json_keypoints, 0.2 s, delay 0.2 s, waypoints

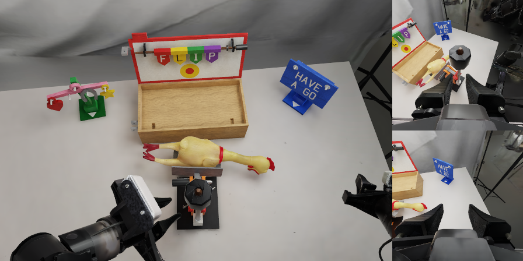R 234 -357 279, 75 -19 -63, -25 -97 -1, 52. L 202 71 336, 35 -68 -65, -89 -45 0, 27. Camera 94 30 899, 43 -4 -90, -9 -100 0
{"right": {"points": [144.2, -333.9, 354.8, 243.5, -322.6, 279.3, 225.2, -391.8, 278.9]}, "left": {"points": [160.5, 152.2, 413.4, 181.2, 60.0, 335.8, 223.2, 81.4, 335.9]}}

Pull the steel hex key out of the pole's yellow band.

{"right": {"points": [141.1, -335.3, 357.5, 241.8, -323.2, 283.7, 223.0, -394.0, 282.7]}, "left": {"points": [165.1, 142.4, 393.1, 185.6, 49.8, 315.9, 227.0, 70.8, 315.8]}}
